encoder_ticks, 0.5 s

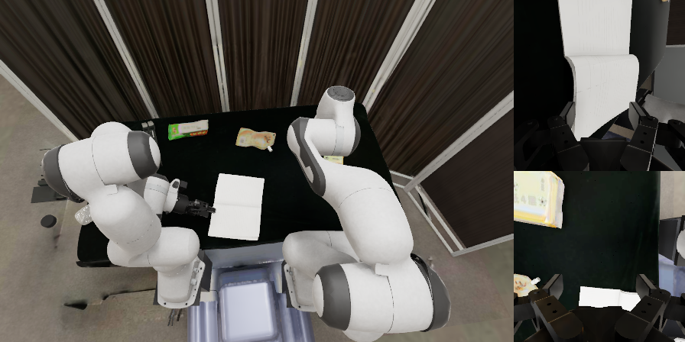R joints 1 -40 -1 -154 1 113 45, 331 -246 305, -1 2 -100, -100 0 1, 85. L joints 3 5 14 -171 -67 121 41, 208 155 61, -6 -83 -56, -4 -56 83, 63. Camera -175 -42 1151, 47 0 -88, 2 -100 1
2055,1592,2041,299,2057,3338,2558,85,2078,2105,2210,107,1290,3427,2509,63

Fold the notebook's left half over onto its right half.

2055,1592,2041,299,2057,3338,2558,85,2067,2138,2196,116,1258,3441,2535,63
